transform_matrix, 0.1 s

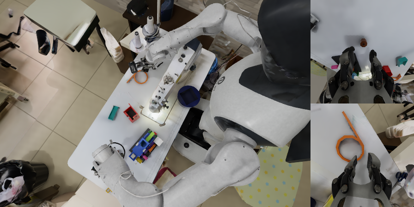R 567 -64 67, 41 21 -88, 75 -63 20, 31. L 404 490 70, 5 3 -100, 94 -33 4, 41. Camera 237 308 1017, 12 -21 -97, -87 -50 0
right matrix: 0.514 0.751 0.415 0.567 0.747 -0.630 0.214 -0.064 0.422 0.200 -0.884 0.067; gripper: 0.031
left matrix: 0.329 0.943 0.051 0.404 0.943 -0.330 0.032 0.490 0.047 0.038 -0.998 0.070; gripper: 0.041

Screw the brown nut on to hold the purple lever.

right matrix: 0.514 0.750 0.415 0.567 0.746 -0.630 0.214 -0.064 0.423 0.199 -0.884 0.067; gripper: 0.032
left matrix: 0.349 0.937 0.020 0.410 0.935 -0.349 0.064 0.491 0.067 -0.003 -0.998 0.066; gripper: 0.042
